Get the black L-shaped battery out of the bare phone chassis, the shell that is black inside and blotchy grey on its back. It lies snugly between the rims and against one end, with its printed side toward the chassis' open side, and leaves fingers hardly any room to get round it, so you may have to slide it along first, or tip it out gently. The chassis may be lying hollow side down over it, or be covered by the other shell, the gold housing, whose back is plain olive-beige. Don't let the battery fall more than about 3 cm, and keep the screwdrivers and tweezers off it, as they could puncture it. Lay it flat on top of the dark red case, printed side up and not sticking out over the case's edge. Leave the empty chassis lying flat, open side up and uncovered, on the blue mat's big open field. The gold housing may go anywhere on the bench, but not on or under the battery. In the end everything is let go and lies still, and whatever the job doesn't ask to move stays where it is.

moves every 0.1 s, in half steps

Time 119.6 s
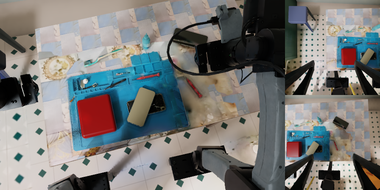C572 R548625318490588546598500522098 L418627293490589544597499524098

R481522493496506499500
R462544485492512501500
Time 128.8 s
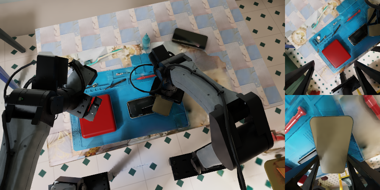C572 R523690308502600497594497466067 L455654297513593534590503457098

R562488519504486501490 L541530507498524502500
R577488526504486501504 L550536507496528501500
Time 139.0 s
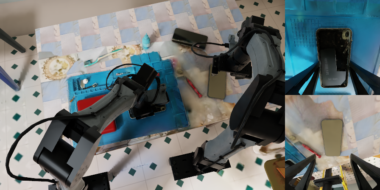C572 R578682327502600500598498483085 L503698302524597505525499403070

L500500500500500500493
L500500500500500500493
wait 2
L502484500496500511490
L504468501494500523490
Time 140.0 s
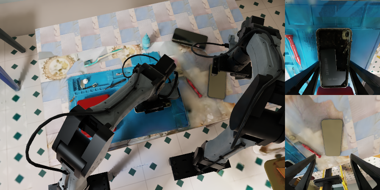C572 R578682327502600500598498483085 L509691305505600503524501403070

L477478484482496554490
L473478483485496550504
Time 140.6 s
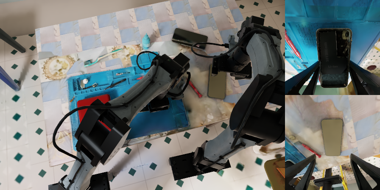C572 R578682326501600499598498483086 L507689303484599495525500403070

L483510493502500488500
L487512496507500473500
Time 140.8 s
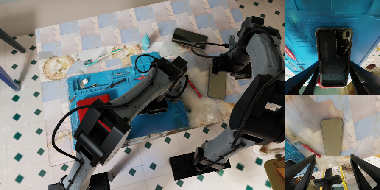C572 R578682326501600499598498483086 L505692301485599495525499403070

L493506503514500458490
L499510508515500448490
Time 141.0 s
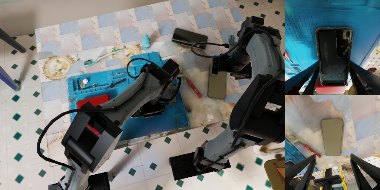C572 R578682326501600499598498483086 L503694299493600496526498404070

L509510518517502448504
L518508522517504452500
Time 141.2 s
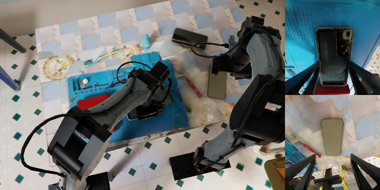C572 R578682326501600499598498483086 L501696299504600499527498404070

L524504523515506460490
L525504521512504466490
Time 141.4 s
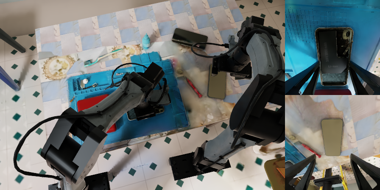C572 R578682326501600499598498483086 L502697300512599501527498404070

L521502518511504472504
L518502515510504475500
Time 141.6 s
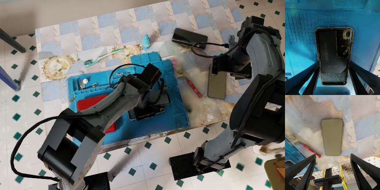C572 R578682326501600499598498483086 L502698300517598503526498404070

L512502512508504479500
L509500508505504485490
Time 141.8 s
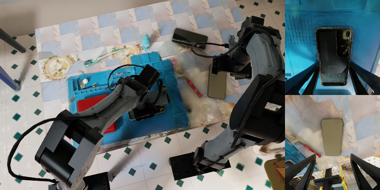C572 R578682326501600499598498483086 L502698300520598504526499403070

L511500508502502488490
L509498508502502490504
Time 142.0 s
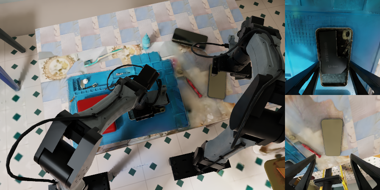C572 R578682326501600499598498483086 L502698300521598505526499403070

L509498508502502490500
L509498508501502492500
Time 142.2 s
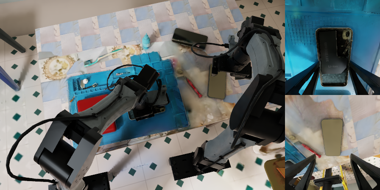C572 R578682326501600499598498483086 L502698300521598505526499403070

L509498508501502492500
L507498505501502492500
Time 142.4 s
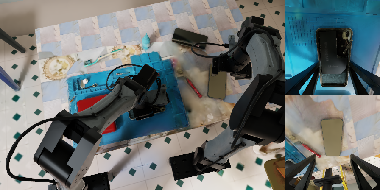C572 R578682326501600499598498483086 L503698301523597505526499403070

L508500503501502494490
L506500503
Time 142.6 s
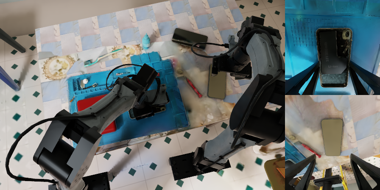C572 R578682326501600499598498483086 L503698301524597505526499403070

L504500501500502498504
hold
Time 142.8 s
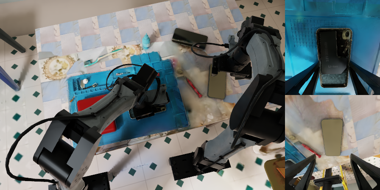C572 R578682326501600499598498483086 L503698301525597505525499403070

L502500500500500500490
hold
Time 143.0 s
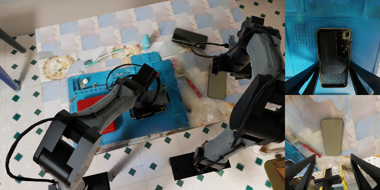C572 R578682326501600499598498483086 L504698301525597505525499403070

L498500500500500502504
L498500500500500502514
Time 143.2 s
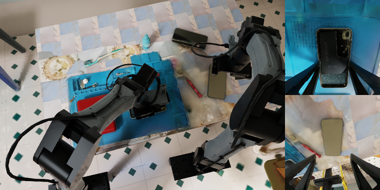C572 R578682326501600499598498483086 L504698301525597505525499403072

L498500500500500502507
hold
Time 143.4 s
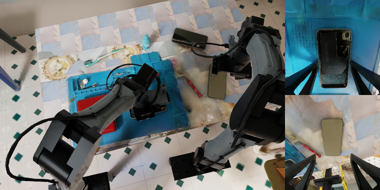C572 R578682326501600499598498483086 L504698301526596505525499403079

hold
L496500497
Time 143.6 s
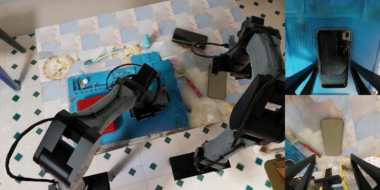C572 R578682326501600499598498483086 L504698301526596505525499403077

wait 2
L496490497498498510500
L494478497497498518500
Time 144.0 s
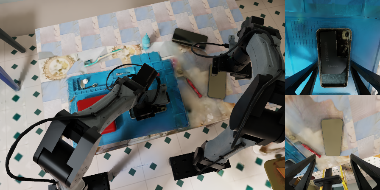C572 R578682326501600499598498483086 L503698301524597505525499403077

L491468492493492525500
L487468483492486531500
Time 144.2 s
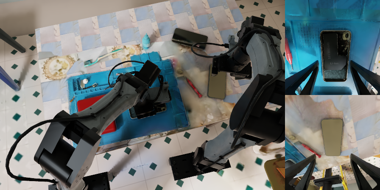C572 R578682326501600499598498483086 L504694302520598506526500403077

L477476468487476538500
L465482455484470544500
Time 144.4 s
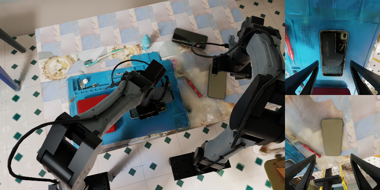C572 R578682326501600499598498483086 L504692300513599504530500404077

L468490466484430534500
L472496477486392522500
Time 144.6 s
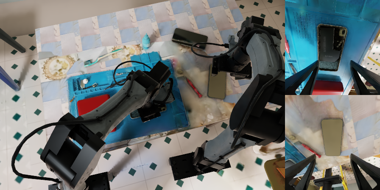C572 R578682326501600499598498483086 L503691298505600501543499410077

L478502488492362513500
L487502496494348509500
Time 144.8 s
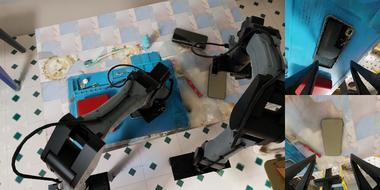C572 R578682326501600499598498483086 L502691296503600500569498428077

L492502501497340508500
L492502501497336506500
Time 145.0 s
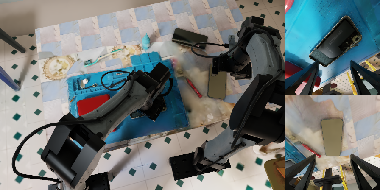C572 R578682326501600499598498483086 L501691296502600500591498458077

L493508503499362506500
L495514503499390506500
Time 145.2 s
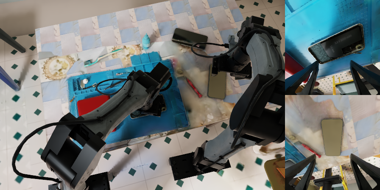C572 R578682326501600499598498483086 L501691296502600500599498483077

L496522501501420506500
L495530503501438506500
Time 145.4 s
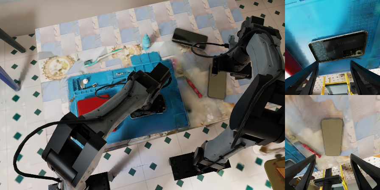C572 R578682326501600499598498483086 L501692296502600500600498508077

L494526501501458506500
L490528500501472506500
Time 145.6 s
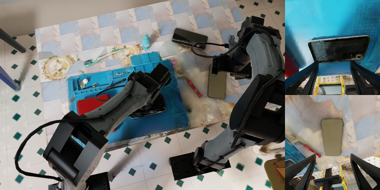C572 R578682326501600499598498483086 L501693296502600500598498518077

L490526498501484506500
L490528498501488506500
